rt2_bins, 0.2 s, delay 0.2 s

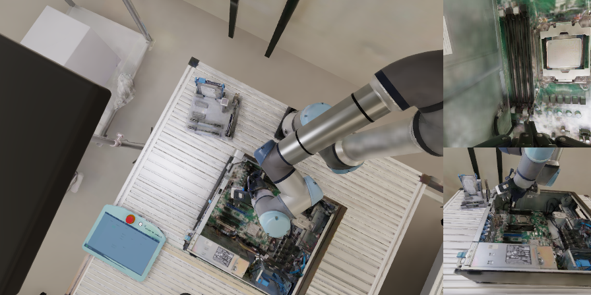R 283 -117 97, -31 -27 -91, 95 -15 -28, 0. Camera 290 -248 1028, -7 -2 -100, -42 91 1

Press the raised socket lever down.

0 128 139 128 138 126 128 255
